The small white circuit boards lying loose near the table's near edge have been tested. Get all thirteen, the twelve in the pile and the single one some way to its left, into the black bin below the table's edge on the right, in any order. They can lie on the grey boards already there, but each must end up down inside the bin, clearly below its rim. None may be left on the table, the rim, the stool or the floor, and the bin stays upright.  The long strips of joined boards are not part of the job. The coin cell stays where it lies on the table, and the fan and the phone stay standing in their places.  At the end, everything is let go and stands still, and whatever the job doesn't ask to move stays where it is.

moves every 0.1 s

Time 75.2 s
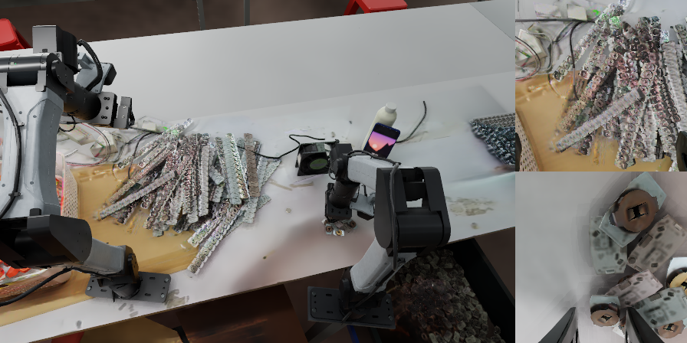C555 R560709358498600499486499401031 L421632379503587549600502491098

R500507501501500501479
R500506500500500501479
R500506502501500500488
R500506502501500500495
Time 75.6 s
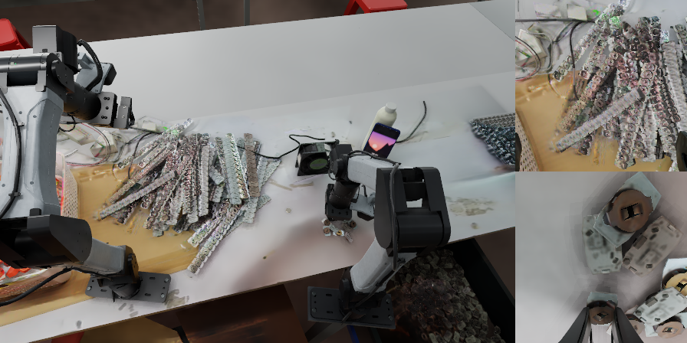C555 R560709358498600498486498401016 L421632379503587549600502491098

R500506502501500500495
R500506502501500500495
R500499502501500500505
R500492502
R502483502
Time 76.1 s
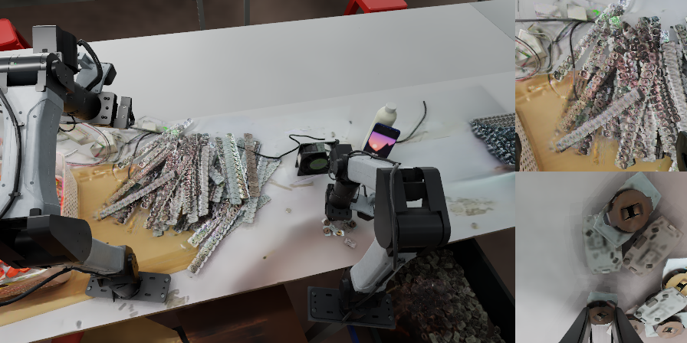C555 R560709358498600498486498401015 L421632379503587549600502491098

R503473503
R507468502
R511468499
R510478496
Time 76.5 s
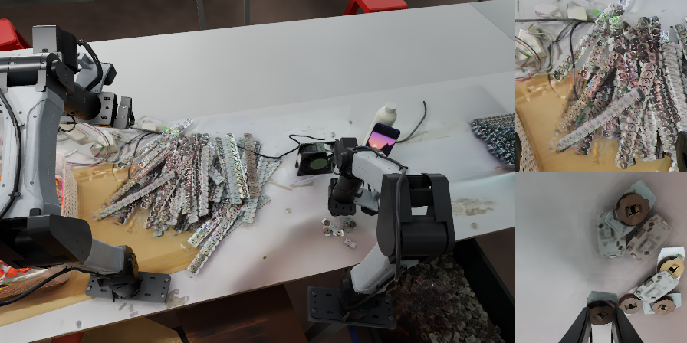C555 R561702358498600500487500401015 L421632379503587549600502491098

R506486495
R502491498
R501491501
R502491502
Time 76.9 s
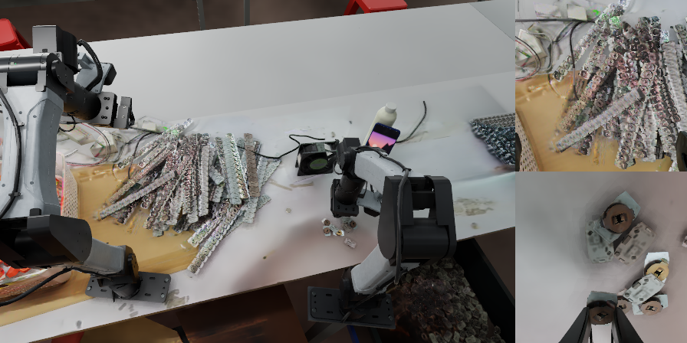C555 R562702357498600498487498401015 L421632379503587549600502491098

R502491503
R501492503
R501494502
R501497500
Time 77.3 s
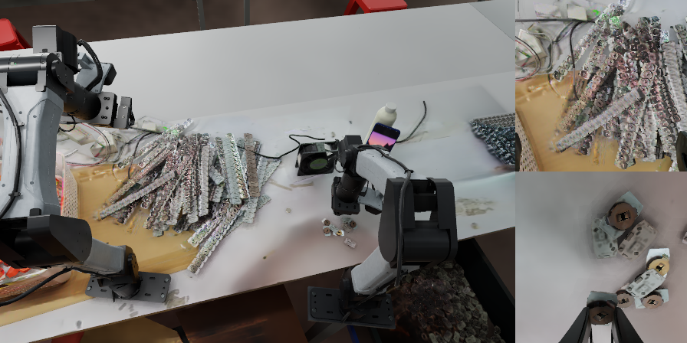C555 R562700358498600500487500401015 L421632379503587549600502491098

hold
hold
hold
hold
R509500496
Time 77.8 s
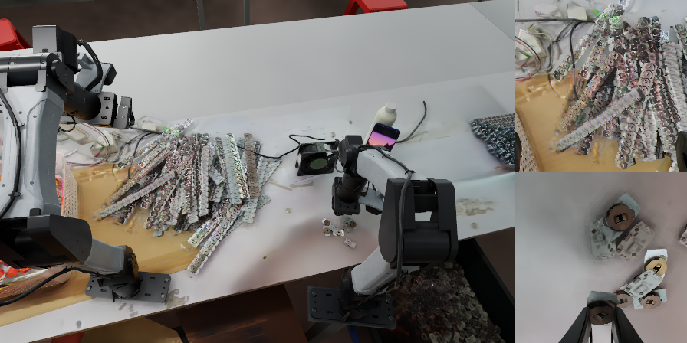C555 R563699357498600500487500401015 L421632379503587549600502491098

R520500491
R531501484500500499500
R535504476498498498500
R536506473497497497500
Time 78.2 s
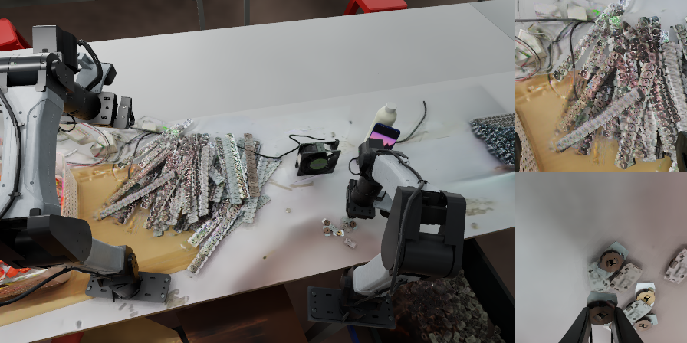C555 R573698354499600502483502401015 L421632379503587549600502491098

R536506472497496497500
R536507471497495497500
R535507471497494497500
R535507471497494497500
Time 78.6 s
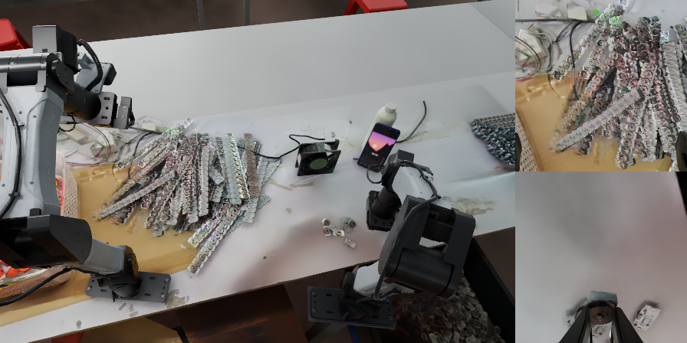C555 R585698345502600501482502402015 L421632379503587549600502491098

R535507472497493497500
R534507472498493498500
R534509473498493498500
R534509475499493497500
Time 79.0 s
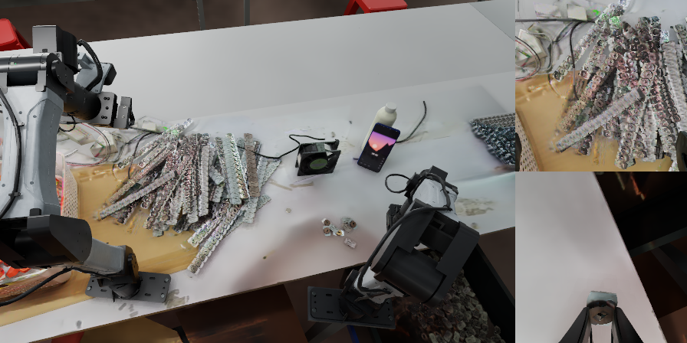C555 R597699335504600499482500402015 L421632379503587549600502491098

R535510476499493497500
R535511478500492497500
R537512479500492496500
R536514479499492497500
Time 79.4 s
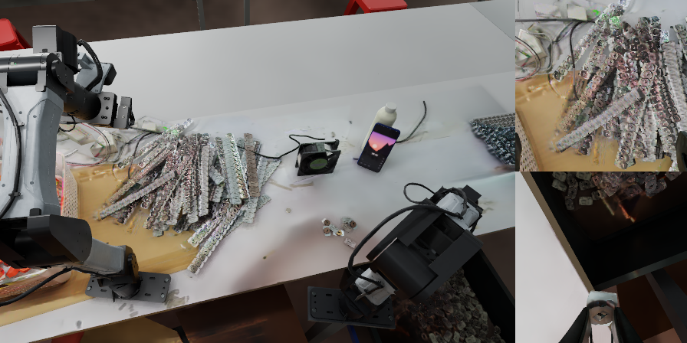C555 R609700326507600499483501401015 L421632379503587549600502491098

R537517480499493497500
R538518482499493498500
R540517484500493497500
R543516487501493496500
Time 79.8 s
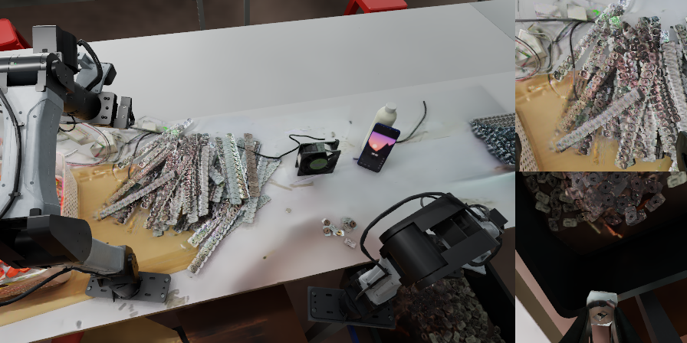C555 R618705318506600497485498401015 L421632379503587549600502491098

R547515490501494494500
R548515491502494494500
R548517491502494494500
R548519491502495494500
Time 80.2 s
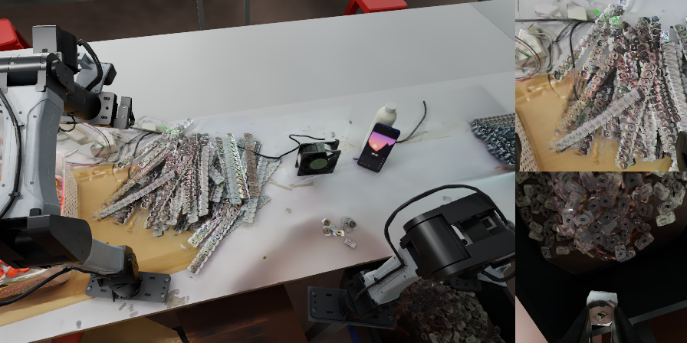C555 R629708312509600497487498401015 L421632379503587549600502491098

R547521493502495494500
R546523494502495495500
R546524495502496495500
R546525496502496494500
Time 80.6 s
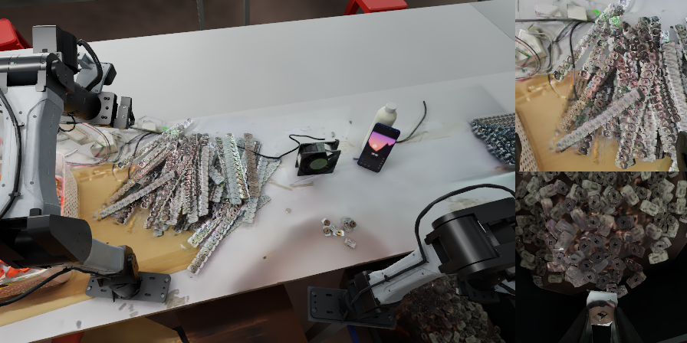C555 R644715307512599496489498401015 L421632379503587549600502491098

R545528497503496494500
R543530498503496494500
R543532498503497495500
R541534500503497495500
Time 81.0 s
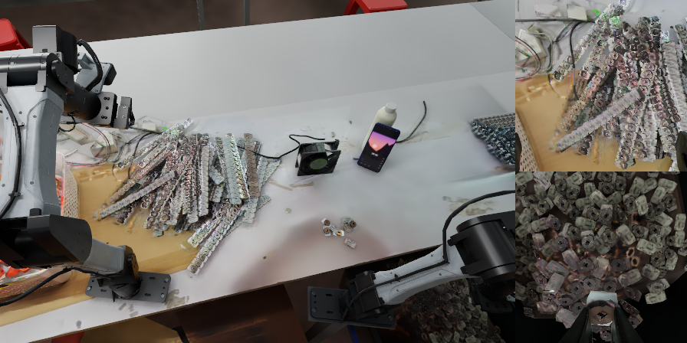C555 R654722303514599496490497401015 L421632379503587549600502491098

R541535502503497495500
R538537502503497495500
R536539503503498495500
R534541504503498495500
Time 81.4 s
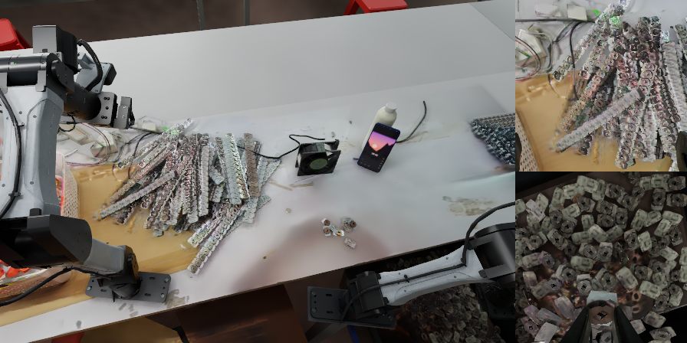C555 R666733301517598496492497400015 L421632379503587549600502491098

R533542505503498495500
R531544506503498495500
R530545506503498495500
R528546506503498495500
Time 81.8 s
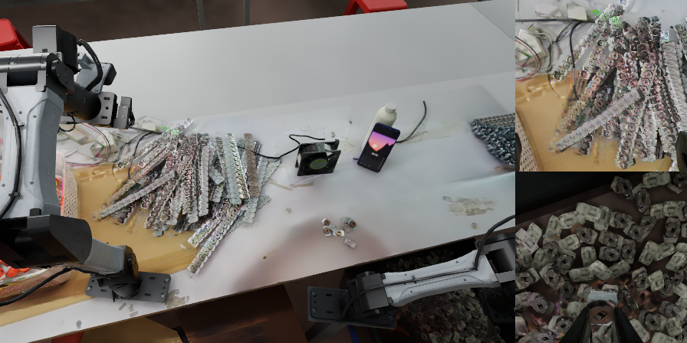C555 R675745301520598496493497400015 L421632379503587549600502491098

R524546506503499495500
R520543507503499495500
R516539507503499496500
R514534507503499496500
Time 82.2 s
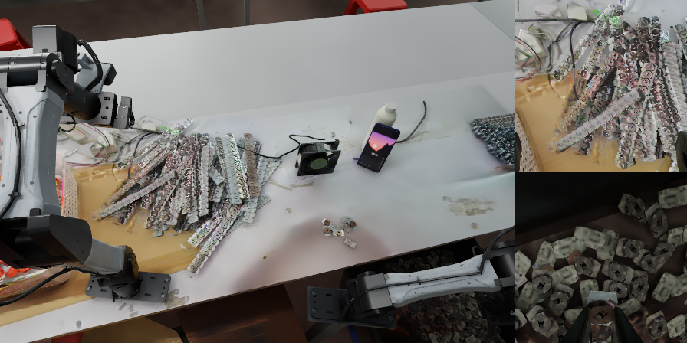C555 R680755301522597496493497400015 L421632379503587549600502491098

R512528506503499496500
R508525506503499497500
R506524506503499498500
R504523506503499498500
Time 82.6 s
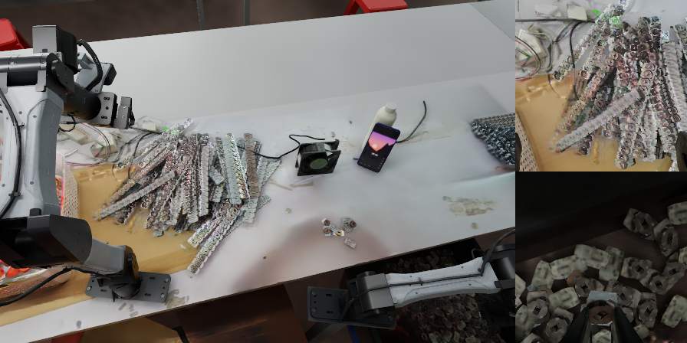C555 R684760302525597496493498400015 L421632379503587549600502491098

R503523506503499498500
R501522506503499499500
R501521506
R501519506
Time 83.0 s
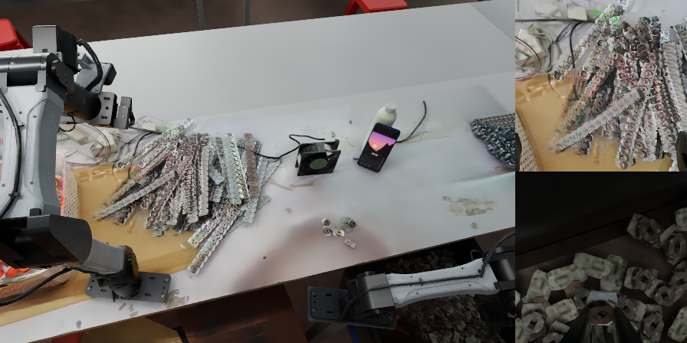C555 R685763302525597496493498400015 L421632379503587549600502491098

R500518506
R499518505502499499518
R498518505502499499518
R497517506502499499511
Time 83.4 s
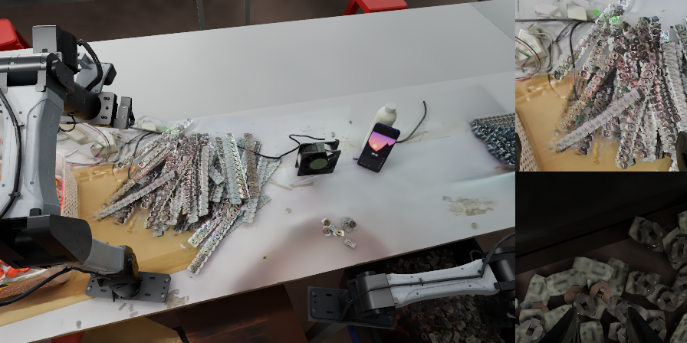C555 R685764302525597496493498400032 L421632379503587549600502491098

R498516506503499499500
R498515506503499499500
R498514505503499499500
R497515506503499499500
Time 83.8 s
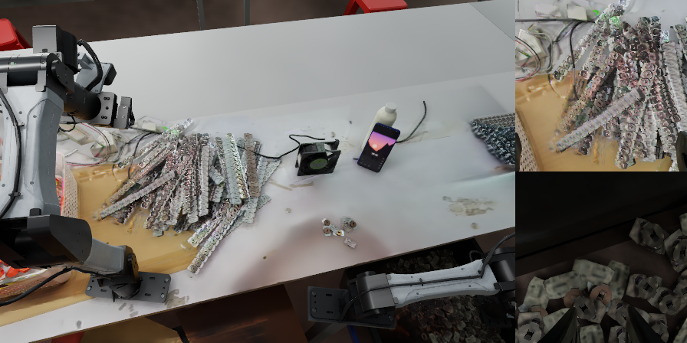C555 R686766302526596496493498400032 L421632379503587549600502491098

R497513504
R498507503
R500502502
hold
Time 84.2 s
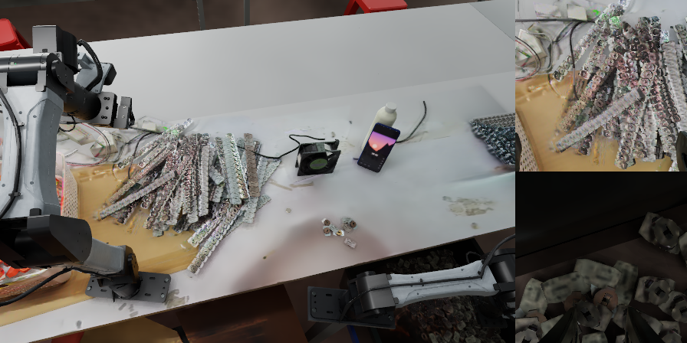C555 R685768302527596498493500400032 L421632379503587549600502491098

hold
R498500500
R497500499
R497500499
R497500499
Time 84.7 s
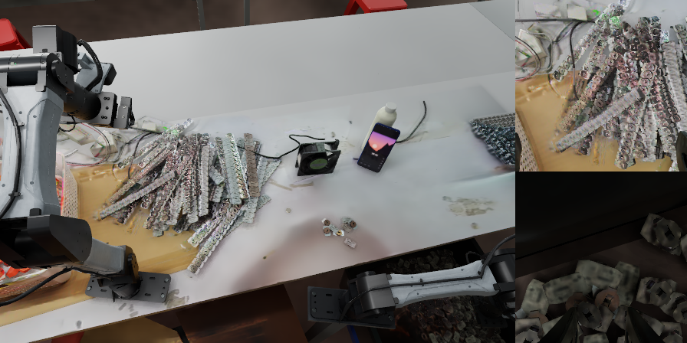C555 R685768303527596498494500400032 L421632379503587549600502491098

hold
hold
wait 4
R498489499
R495479499500500501500
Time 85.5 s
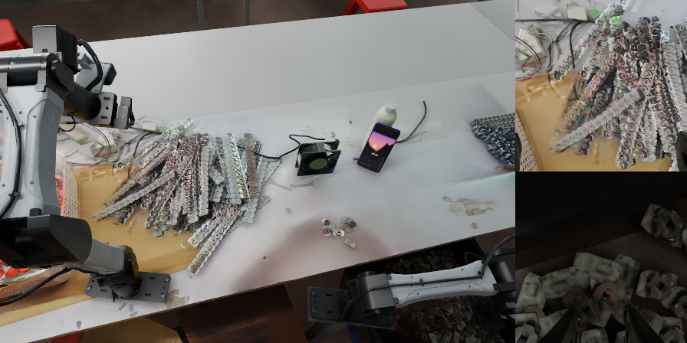C555 R683769302525597498494500400032 L421632379503587549600502491098

R490461498500500502500
R493443498
R490429499500502499500
R484427499501503500500
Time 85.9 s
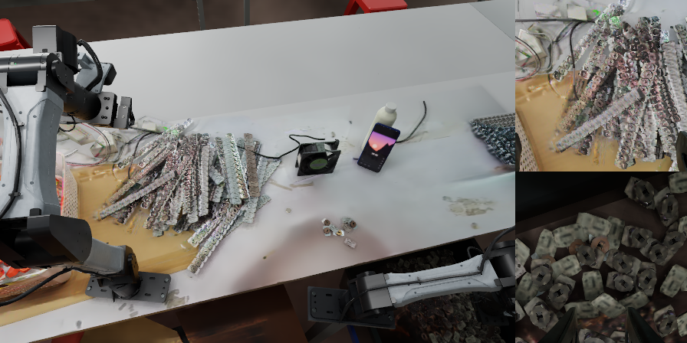C555 R677755302522597498494500400032 L421632379503587549600502491098

R472433499500505502500
R463439499500507504500
R456446500500509505500
R455450503501509505500
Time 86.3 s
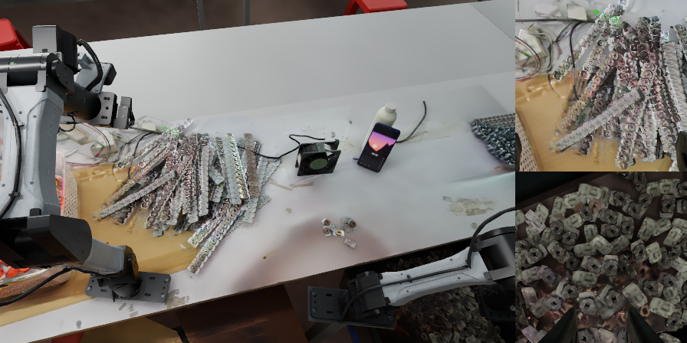C555 R665736302520598498488500401032 L421632379503587549600502491098

R458457505501509504500
R460463504500509504500
R461468505500509504500
R460471505500509504500
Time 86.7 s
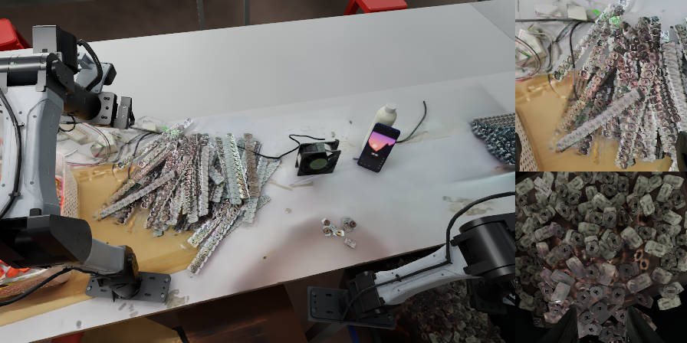C555 R653725304516599499482501402032 L421632379503587549600502491098

R459473505499509504500
R459474505499509503500
R459476505499509503500
R458478505499509503500
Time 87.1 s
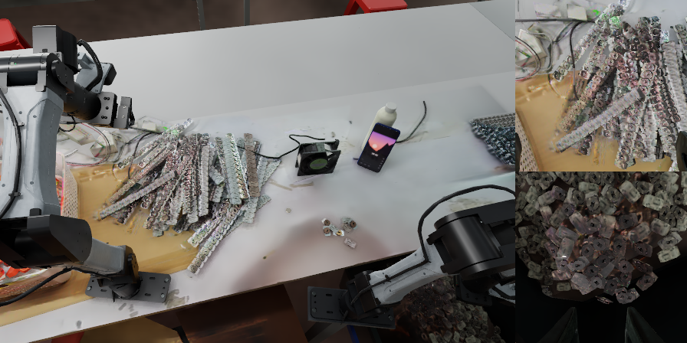C555 R640717308513599499476502403032 L421632379503587549600502491098

R458479506499510503500
R457480506498510503500
R456482506498510504500
R456483506498510504500
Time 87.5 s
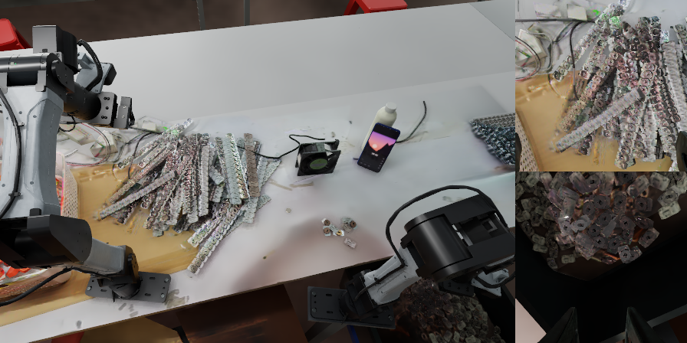C555 R628711312511599499470502404032 L421632379503587549600502491098

R455484505498511504500
R454486506498511504500
R454486506498511504500
R454488506498511504500
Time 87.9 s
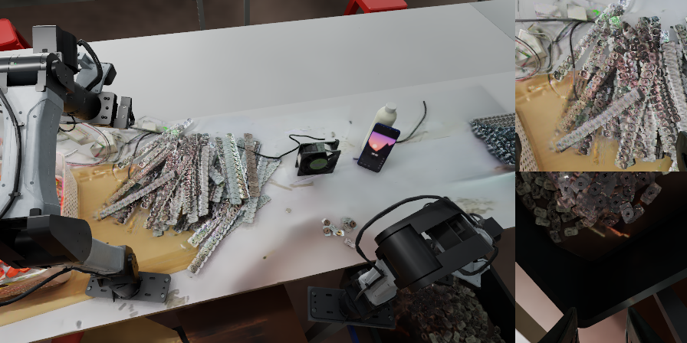C555 R615707317509600500465503406032 L421632379503587549600502491098

R454489506498512504500
R454490507498512505500
R454490508498512505500
R455491509498512505500
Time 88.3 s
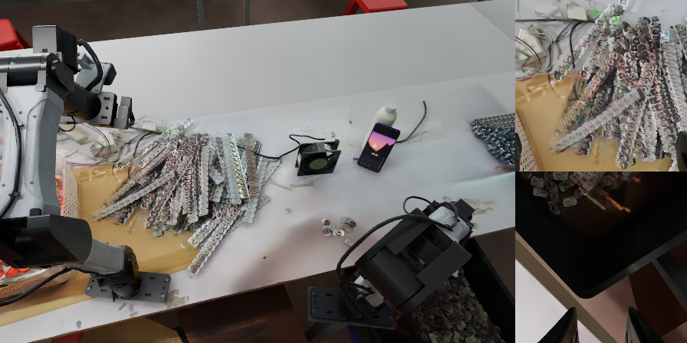C555 R602704323506600501461503408032 L421632379503587549600502491098

R454492510498513505500
R457493510498513505500
R459494510498513504500
R462495510498513504500
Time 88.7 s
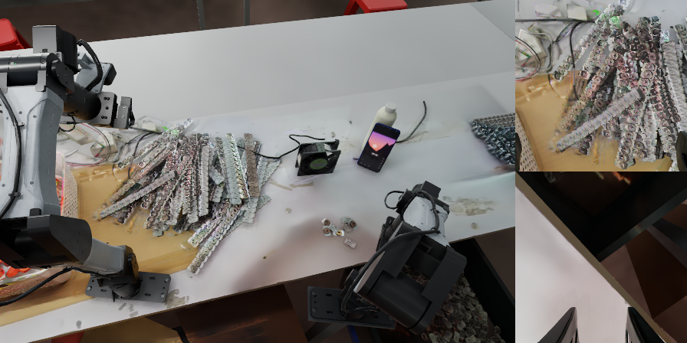C555 R589702330503600501457502410032 L421632379503587549600502491098

R464495511499513503500
R469495511499513503500
R476495509499512502500
R481495508499510501500
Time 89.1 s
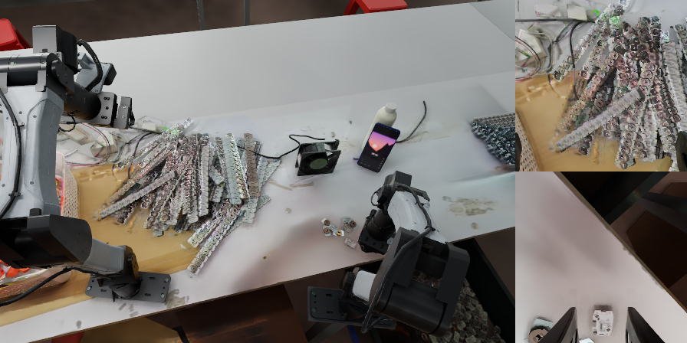C555 R579702334500600501452501412032 L421632379503587549600502491098

R485495508499509501500
R487495507499507501500
R489495506499506501500
R491495506500505500500
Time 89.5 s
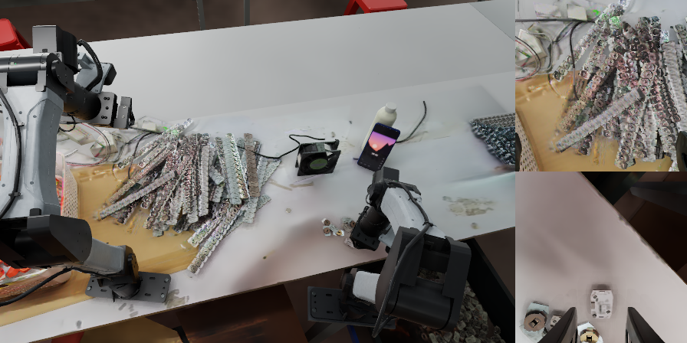C555 R574702336498600501448500414032 L421632379503587549600502491098

R493495505500505500500
R494495505500504500500
R493495506500504500500
R493495507
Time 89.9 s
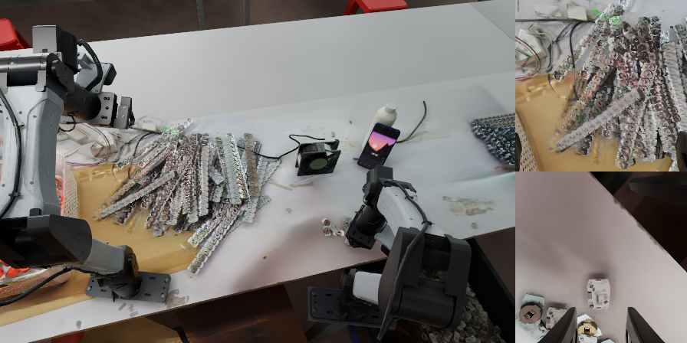C555 R572702337498600501447499415032 L421632379503587549600502491098

R495495506
R498495505
R500495504
R500495503
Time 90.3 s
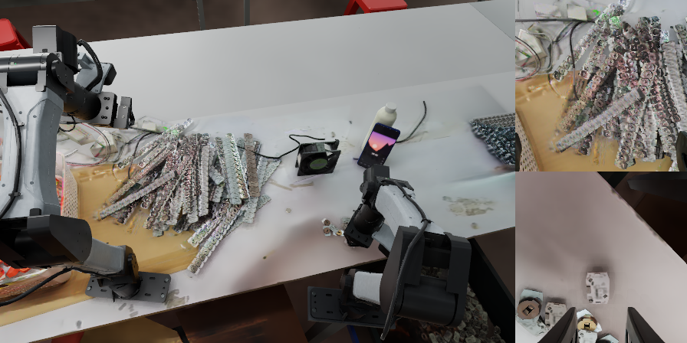C555 R571702337498600501445499416032 L421632379503587549600502491098

R500495503
R500496502
R500498499
R500499497
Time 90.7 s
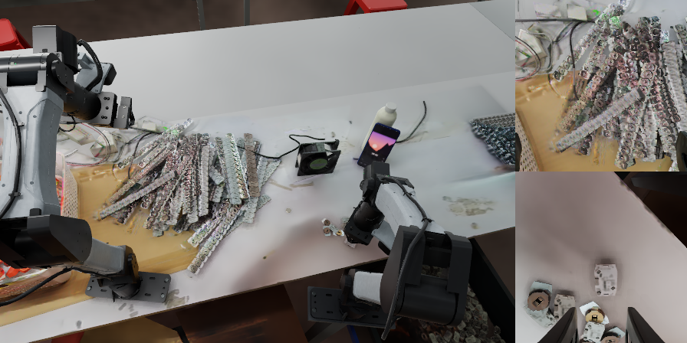C555 R571701339498600502445501417032 L421632379503587549600502491098

R501500496
R501500497
hold
hold
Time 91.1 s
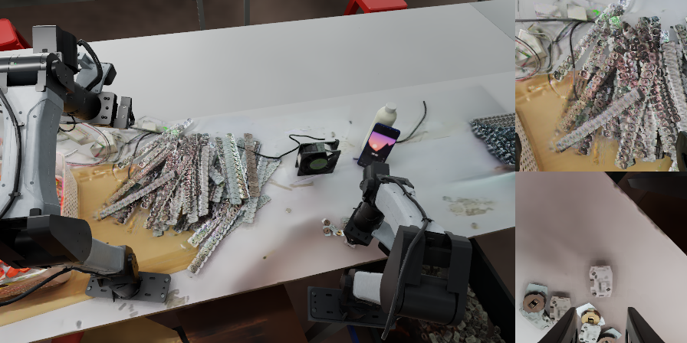C555 R571701338498600501444499417032 L421632379503587549600502491098

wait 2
R501509501
R501518501500498500500
R501523501
R501524500
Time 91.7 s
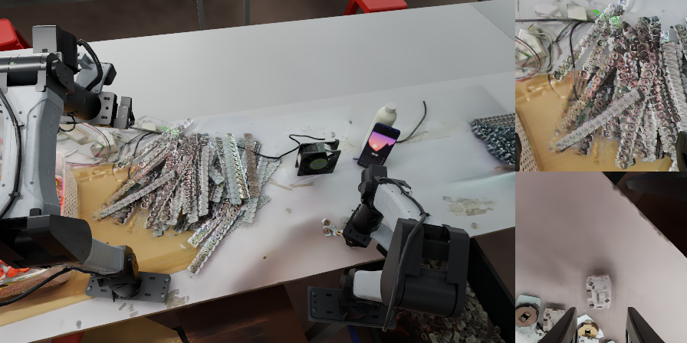C555 R571704338497600499445498417032 L421632379503587549600502491098

R501516502
R501510503502498499500
R501506502
R501506500
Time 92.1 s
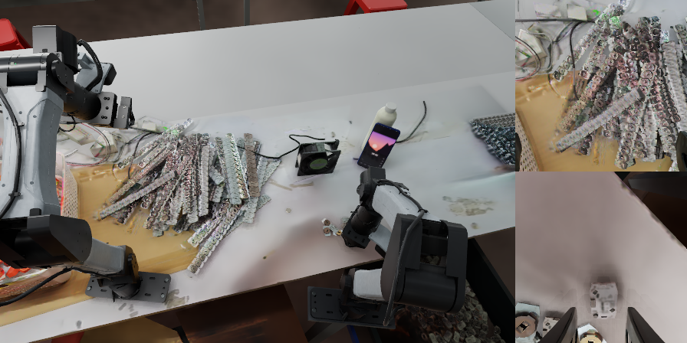C555 R571707339498600500445499417032 L421632379503587549600502491098

R501506499
R501506498
R500508498
R500509499
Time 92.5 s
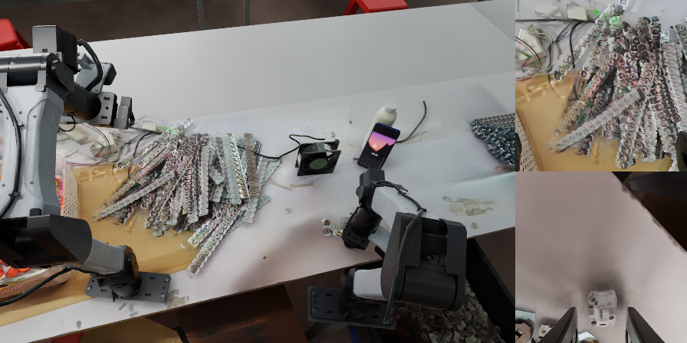C555 R571708338498600500446499416032 L421632379503587549600502491098

R500510500
R500509501
R500506502501500500478
R500504502501500500478
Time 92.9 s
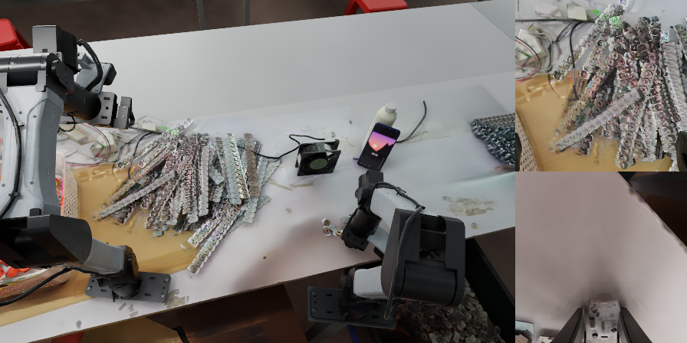C555 R571710339499600501446500416019 L421632379503587549600502491098

R499504499500500501488
R498501498500500501495
R498501498500499501495
R499501498500500501495
R499494497500500501505
R499487498
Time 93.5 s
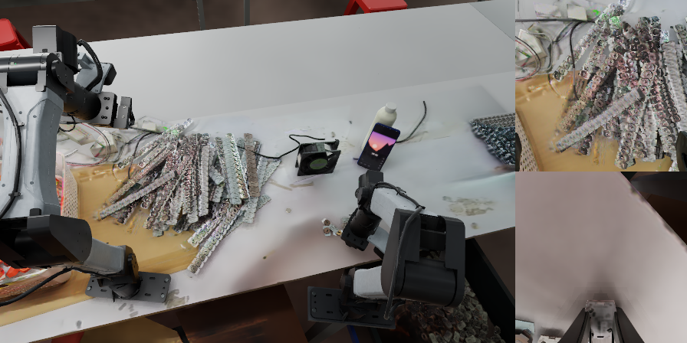C555 R571710339499600501446500416016 L421632379503587549600502491098

R500477498
R501469499
R506468500
R509473497
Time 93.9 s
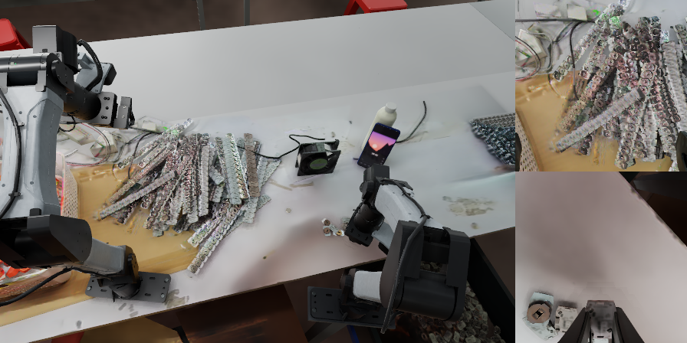C555 R572703339499600503446502416016 L421632379503587549600502491098

R507483494
R502489494
R499492497
R499493500
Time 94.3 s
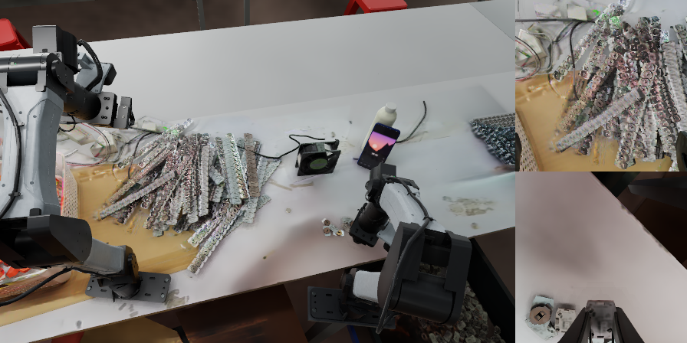C555 R574701337498600500446499416016 L421632379503587549600502491098

R499493502
R500493502
R500493503
R499496502
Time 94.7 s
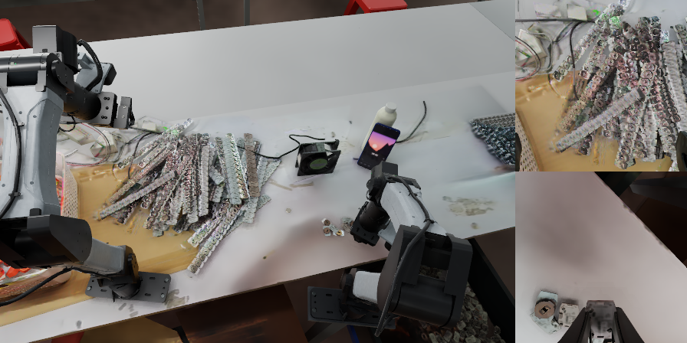C555 R574699338499600501446500416016 L421632379503587549600502491098

R498498500
R498500500
hold
hold
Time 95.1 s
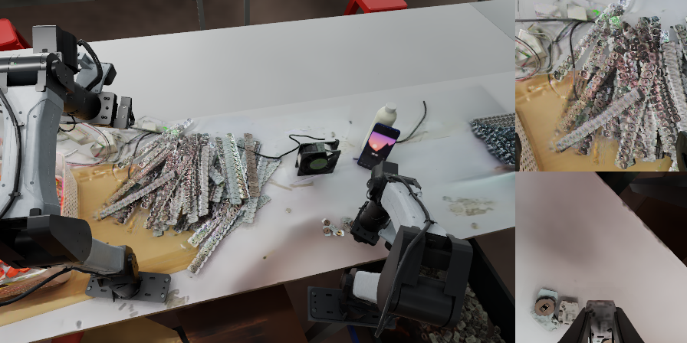C555 R574699338498600501446500416016 L421632379503587549600502491098

hold
hold
hold
R511501495499499499500
R521501490
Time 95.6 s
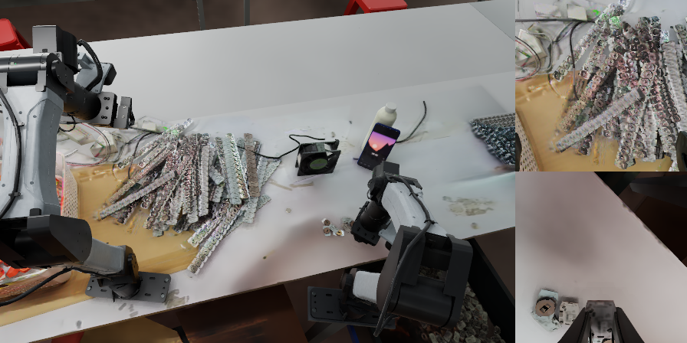C555 R575699337498600501445500416016 L421632379503587549600502491098

R531501484499497498500
R534502479498493497500
R536504476497490496500
R537507473496489496500
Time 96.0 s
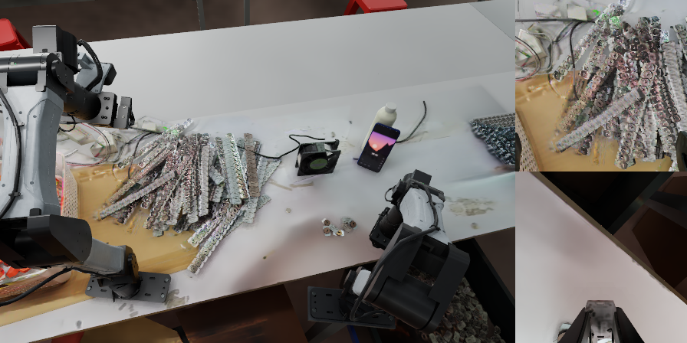C555 R587698332499600502444502417016 L421632379503587549600502491098

R535509473495488496500
R537511477496487496500
R540513480496486496500
R543515482496487496500
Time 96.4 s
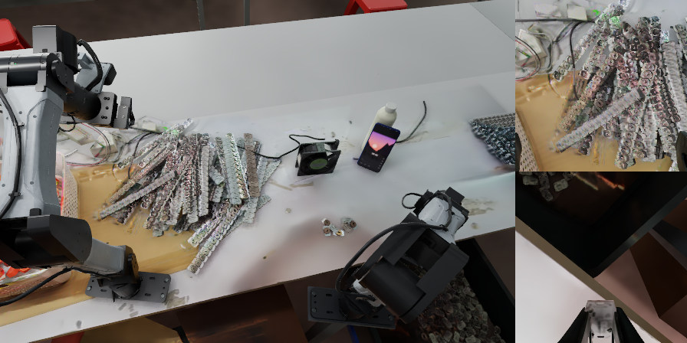C555 R598701324501600500448500414016 L421632379503587549600502491098

R545515486497486495500
R548514491498486494500
R551512495499486492500
R553512497499487492500
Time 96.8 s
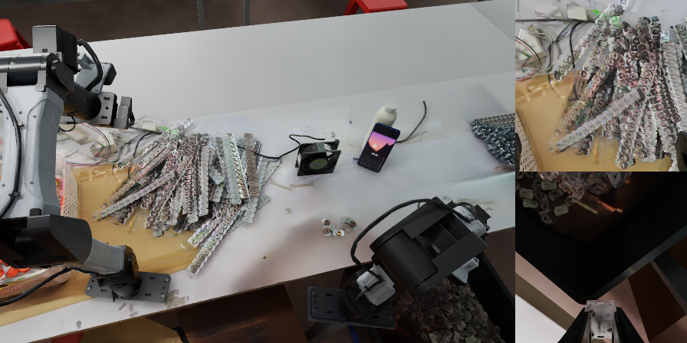C555 R610705319501600498456499410016 L421632379503587549600502491098

R554514497499487492500
R553515497499488492500
R553517498499488492500
R552517499499488492500
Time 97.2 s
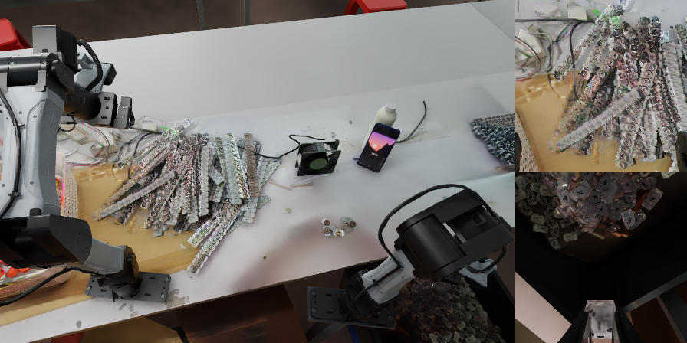C555 R623710317504600497463499407016 L421632379503587549600502491098

R553518500498489492500
R552520500498489492500
R551522500498490492500
R549524500498490492500
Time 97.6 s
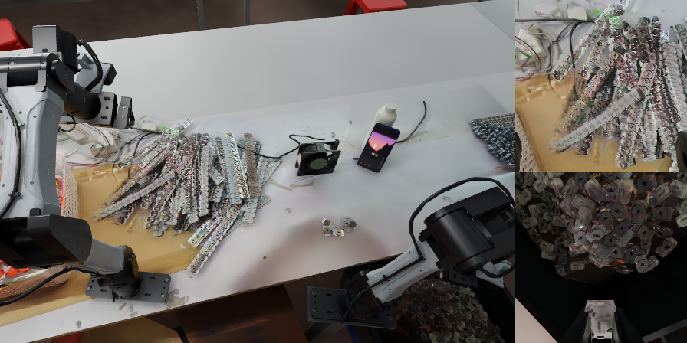C555 R637716317508600497472500404016 L421632379503587549600502491098

R548526501499491492500
R547527502499491492500
R546528502499491493500
R545530504499492493500
